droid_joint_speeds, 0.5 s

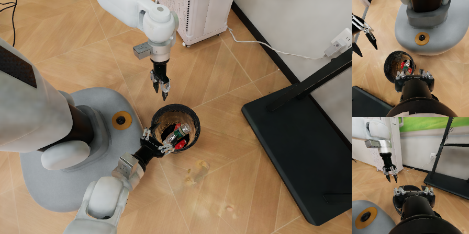R joints -57 0 -35 135 57 10 26, 360 -186 447, 77 42 -48, 49 -87 1, 77. L joints -5 -60 58 -90 6 -22 73, 399 -8 368, -20 -28 -94, -20 95 -25, 58. Camera 309 -348 1049, 15 30 -94, 90 -44 0

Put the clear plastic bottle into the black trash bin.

done
